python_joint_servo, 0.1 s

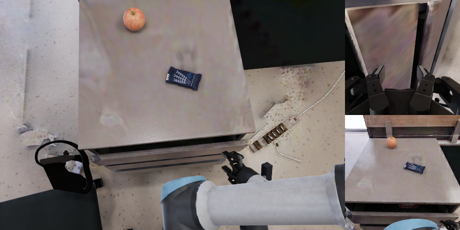R joints -275 -40 151 -171 -53 -21, 267 -203 -146, 64 33 -69, -74 4 -67, 56. Camera 154 18 889, 30 -5 -95, -16 -99 0
arm.servo_j([-4.802, -0.704, 2.631, -2.984, -0.921, -0.358])
arm.gripper.move(0.056)

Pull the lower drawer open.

arm.servo_j([-4.828, -0.715, 2.641, -2.960, -0.934, -0.386])
arm.gripper.move(0.085)
